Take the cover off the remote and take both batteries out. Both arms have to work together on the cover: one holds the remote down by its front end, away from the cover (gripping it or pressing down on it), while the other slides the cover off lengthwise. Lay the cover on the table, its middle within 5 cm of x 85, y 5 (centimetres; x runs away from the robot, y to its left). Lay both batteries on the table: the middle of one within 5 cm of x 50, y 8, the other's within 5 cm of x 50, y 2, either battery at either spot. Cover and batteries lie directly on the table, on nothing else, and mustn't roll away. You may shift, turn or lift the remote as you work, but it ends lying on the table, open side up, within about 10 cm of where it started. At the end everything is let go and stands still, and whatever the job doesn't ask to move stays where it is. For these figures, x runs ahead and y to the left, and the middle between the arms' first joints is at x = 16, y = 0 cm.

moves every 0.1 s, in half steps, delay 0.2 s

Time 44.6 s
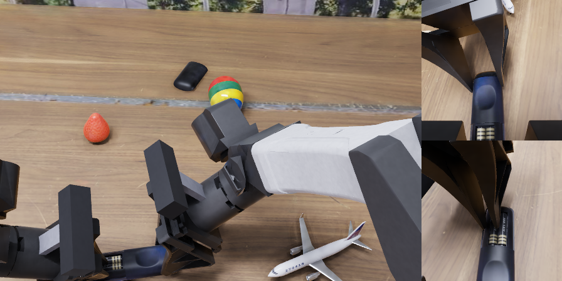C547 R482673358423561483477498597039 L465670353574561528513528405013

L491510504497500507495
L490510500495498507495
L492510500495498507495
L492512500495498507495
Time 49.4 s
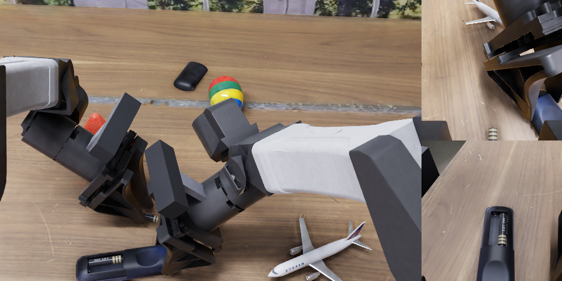C547 R482673358423561483477498597039 L478672376579556476471500404023

L509498496
L504496499
hold
hold
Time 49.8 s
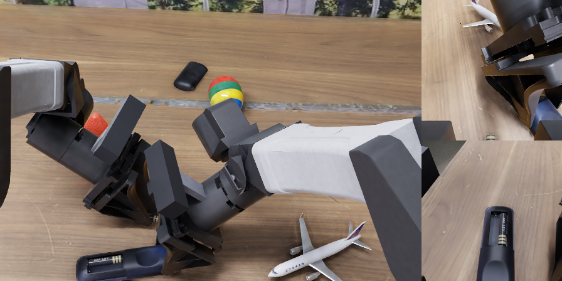C547 R482673358423561483477498597039 L479672375580555475470499404022

L496484503
L494472503
L485452507
L476432511
L455430499507494503495
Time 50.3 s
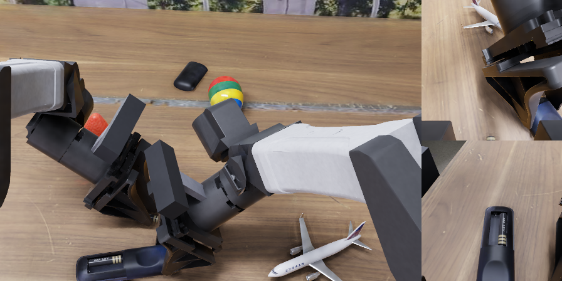C547 R482673358423561483477498597039 L479672375580554475471498404022

L435440482513486504495
L426450463520476506495
L428454463529472511500
L440464473539468513500
